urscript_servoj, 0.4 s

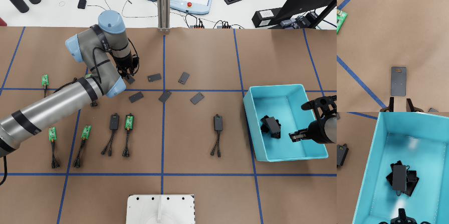R joints 41 -109 124 -62 110 46, 334 -492 148, 12 2 -99, 25 -97 1, 1. L joints -46 -145 -57 -104 -121 -100, 649 153 60, -1 0 -100, 70 -72 0, 26. Camera 193 -21 796, 34 -1 -94, -1 -100 1
servoj([0.7095, -1.9078, 2.1642, -1.0802, 1.9276, 0.8005]) # right
rq_move(254) # right
servoj([-0.7976, -2.5265, -1.0023, -1.8080, -2.1052, -1.7457]) # left
rq_move(179) # left

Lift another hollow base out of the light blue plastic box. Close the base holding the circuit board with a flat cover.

servoj([0.7112, -1.8215, 2.0666, -1.0715, 1.9139, 0.7920]) # right
rq_move(135) # right
servoj([-0.8028, -2.5461, -0.8923, -1.8952, -2.1084, -1.7406]) # left
rq_move(126) # left
